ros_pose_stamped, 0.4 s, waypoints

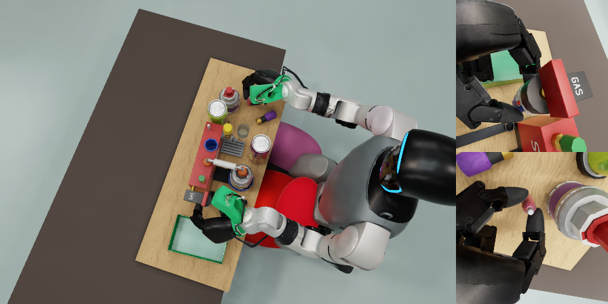R 355 -206 57, 22 45 -87, 90 -43 0, 16, tips 5 76 130, 3 101 124, -42 41 60. L 359 149 125, 55 -56 -62, -71 -70 1, 24, tips 5 -70 129, 1 -102 125, -42 -41 59. Camera 259 236 1110, 9 -24 -97, -93 -36 0
right_pose: {position: {x: 0.3552, y: -0.2063, z: 0.0572}, orientation: {x: -0.817, y: -0.517, z: -0.218, w: 0.136}}
right_gripper: {position: 0.0156}
right_thumb: {thumb_x: 0.0055, thumb_y: 0.0758, thumb_z: 0.1297}
right_index: {index_x: 0.0027, index_y: 0.1009, index_z: 0.1244}
right_middle: {middle_x: -0.0422, middle_y: 0.0413, middle_z: 0.0597}
left_pose: {position: {x: 0.3586, y: 0.1487, z: 0.1247}, orientation: {x: 0.831, y: -0.346, z: 0.401, w: 0.171}}
left_gripper: {position: 0.0244}
left_thumb: {thumb_x: 0.0047, thumb_y: -0.0699, thumb_z: 0.1290}
left_index: {index_x: 0.0009, index_y: -0.1024, index_z: 0.1250}
left_middle: {middle_x: -0.0424, middle_y: -0.0407, middle_z: 0.0591}

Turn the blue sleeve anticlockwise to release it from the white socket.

right_pose: {position: {x: 0.3553, y: -0.2061, z: 0.0573}, orientation: {x: -0.816, y: -0.517, z: -0.219, w: 0.137}}
right_gripper: {position: 0.0000}
right_index: {index_x: 0.0026, index_y: 0.1010, index_z: 0.1244}
left_pose: {position: {x: 0.3579, y: 0.1491, z: 0.1246}, orientation: {x: 0.850, y: -0.296, z: 0.411, w: 0.147}}
left_gripper: {position: 0.0000}
left_thumb: {thumb_x: 0.0047, thumb_y: -0.0699, thumb_z: 0.1289}
